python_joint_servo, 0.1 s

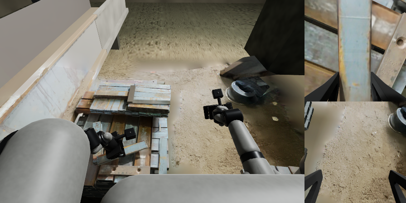R joints 5 14 0 -98 -1 41 -1, 597 -275 106, 74 -12 -66, 3 -98 21, 89. L joints 8 63 -24 -124 -6 38 -45, 379 198 63, 11 -34 -93, -94 -35 2, 42. Torso joints 440. Base. Camera 64 61 717, 69 0 -72, 0 -100 0
right.servo_j([0.085, 0.240, -0.001, -1.707, -0.016, 0.719, -0.014])
right.gripper.move(0.089)
left.servo_j([0.140, 1.097, -0.425, -2.168, -0.105, 0.661, -0.785])
left.gripper.move(0.042)
torso.move(0.440)
base.move(0.000, 0.000, 0.000)

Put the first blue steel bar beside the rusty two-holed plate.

left.servo_j([0.075, 1.090, -0.525, -2.122, -0.268, 0.496, -0.907])
left.gripper.move(0.025)
